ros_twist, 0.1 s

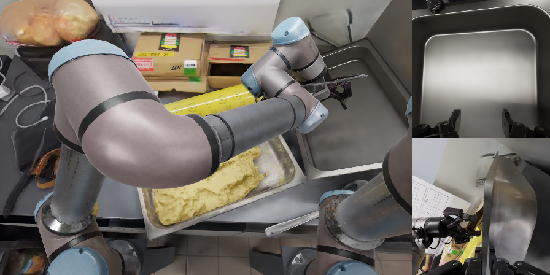R 280 -475 231, 83 48 -29, -4 -46 -88, 11. L 469 -360 187, -22 -65 -73, -12 76 -64, 57. Camera 81 2 769, 43 4 -90, 4 -100 -3

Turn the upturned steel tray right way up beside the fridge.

right_twist: {linear: {x: 0.000, y: 0.000, z: 0.000}, angular: {x: 0.00, y: 0.00, z: 0.00}}
right_gripper: {position: 0.000}
left_twist: {linear: {x: 0.009, y: 0.039, z: -0.026}, angular: {x: 0.05, y: -0.06, z: 0.02}}
left_gripper: {position: 0.056}
